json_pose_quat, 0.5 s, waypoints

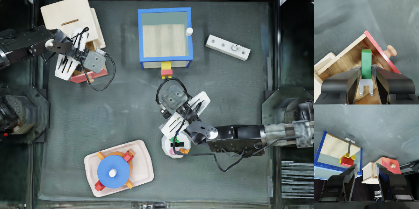R 46 -38 155, 47 45 -76, -68 74 1, 33. L 169 226 93, -7 -18 -98, -93 36 0, 15. Camera 0 -2 870, 5 0 -100, 1 -100 0
{"right": {"position": [0.046, -0.038, 0.155], "rotation": [0.321, -0.340, 0.874, 0.130], "gripper": 0.033}, "left": {"position": [0.169, 0.226, 0.093], "rotation": [0.081, 0.562, -0.822, 0.055], "gripper": 0.015}}

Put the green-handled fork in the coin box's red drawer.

{"right": {"position": [0.047, -0.038, 0.155], "gripper": 0.034}, "left": {"position": [0.171, 0.223, 0.074], "rotation": [0.080, 0.562, -0.821, 0.055], "gripper": 0.000}}
